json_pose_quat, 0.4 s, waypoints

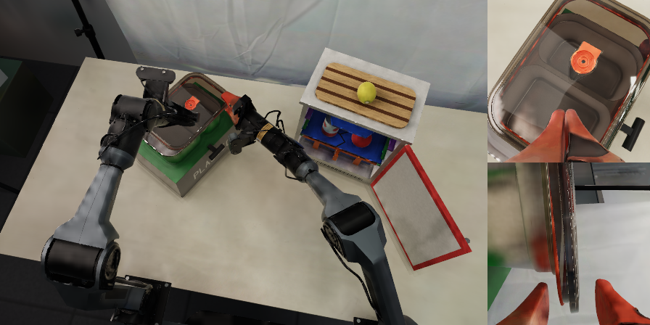R 513 170 191, 56 83 0, 0 0 100, 36. L 407 283 271, 56 1 -83, 1 -100 -1, 0. Camera -19 33 970, 42 7 -90, 17 -99 0
{"right": {"position": [0.513, 0.170, 0.191], "rotation": [0.208, 0.209, 0.677, 0.675], "gripper": 0.036}, "left": {"position": [0.407, 0.283, 0.271], "rotation": [0.004, -0.956, -0.002, -0.295], "gripper": 0.000}}

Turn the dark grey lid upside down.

{"right": {"position": [0.513, 0.170, 0.193], "rotation": [0.212, 0.206, 0.677, 0.674], "gripper": 0.000}}
